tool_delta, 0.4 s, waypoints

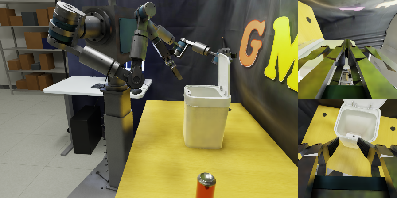R 154 254 1046, 54 83 10, 14 3 -99, 55. L 421 175 1063, -22 1 -97, -12 -99 1, 0. Base. Camera 620, 0 34 94, 100 0 0

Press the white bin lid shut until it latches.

R465507583492489528501 L500500500500500500501 B500500500
